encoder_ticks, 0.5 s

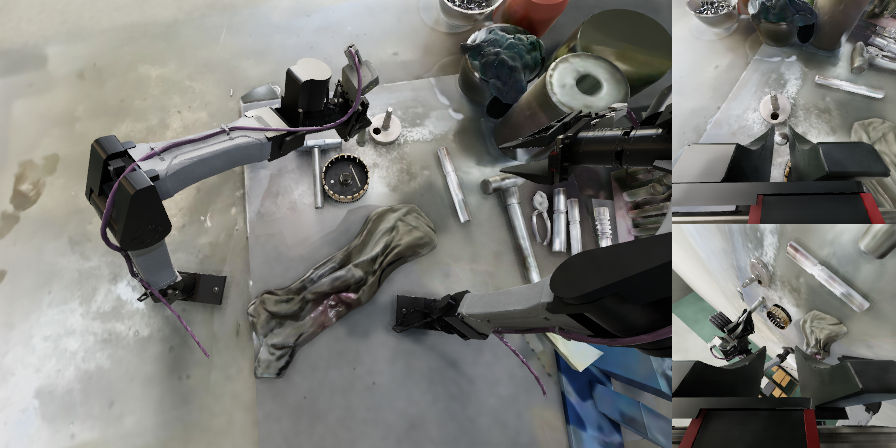R joints -32 105 96 -80 -42 21, 327 -387 212, 36 56 -75, -66 -41 -62, 44. L joints -41 124 95 6 14 5, 441 -106 142, 52 -77 -38, -83 -56 1, 20. Camera 72 -93 654, 20 6 -98, 10 -99 -4
1686,3241,3138,1135,1573,2285,44,1578,3463,3128,2121,2203,2109,20

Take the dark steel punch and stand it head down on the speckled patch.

1552,3199,3086,1188,1594,2065,44,1581,3486,3093,2157,2212,2109,0
